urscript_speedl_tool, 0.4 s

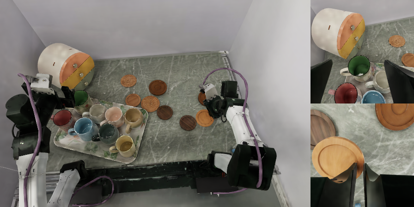R 265 807 414, -19 85 48, 83 -12 55, 11. L -382 567 397, 2 14 99, 99 14 -4, 92. Camera 909, -2 87 50, 100 2 0

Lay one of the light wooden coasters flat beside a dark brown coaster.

speedl(in_tool([-0.083, 0.000, 0.036, 0.03, -0.02, 0.14]), a=5) # right
rq_move(255) # right
speedl(in_tool([0.000, 0.000, 0.000, 0.00, 0.00, 0.00]), a=5) # left
rq_move(2) # left
